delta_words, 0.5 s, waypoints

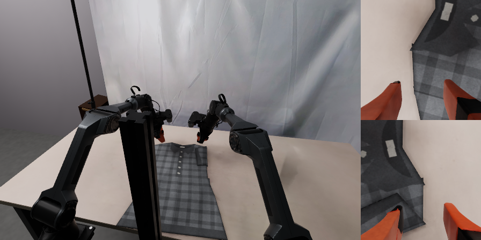R 102 549 806, -23 90 36, 35 -26 90, 44. L -94 559 826, 32 94 14, 18 9 -98, 46. Camera 620, 0 49 87, 100 0 0

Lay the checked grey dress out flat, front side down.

R up 1 away 2 tipaway 1 close 1 L right 0 tipaway 0 close 1
